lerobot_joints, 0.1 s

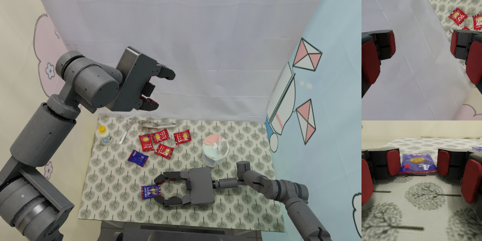R joints -39 95 99 22 -107 -78 30, 316 146 21, -12 98 -16, 99 12 -1, 50. L joints -81 106 -122 46 -4 82 85, 574 115 535, 50 -29 -82, -65 50 -57, 106. Camera 37 11 1261, 49 3 -87, 6 -100 0
{"right_j1.pos": -39.4, "right_j2.pos": 94.6, "right_j3.pos": 98.7, "right_j4.pos": 21.9, "right_j5.pos": -106.9, "right_j6.pos": -78.2, "right_j7.pos": 29.9, "right_grip.pos": 48, "left_j1.pos": -80.6, "left_j2.pos": 106.0, "left_j3.pos": -122.1, "left_j4.pos": 46.2, "left_j5.pos": -3.9, "left_j6.pos": 81.6, "left_j7.pos": 85.1, "left_grip.pos": 100}

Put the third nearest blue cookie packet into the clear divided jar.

{"right_j1.pos": -37.1, "right_j2.pos": 94.4, "right_j3.pos": 98.8, "right_j4.pos": 25.8, "right_j5.pos": -106.5, "right_j6.pos": -77.6, "right_j7.pos": 28.4, "right_grip.pos": 38, "left_j1.pos": -80.9, "left_j2.pos": 106.1, "left_j3.pos": -122.3, "left_j4.pos": 46.5, "left_j5.pos": -4.1, "left_j6.pos": 81.3, "left_j7.pos": 85.0, "left_grip.pos": 100}
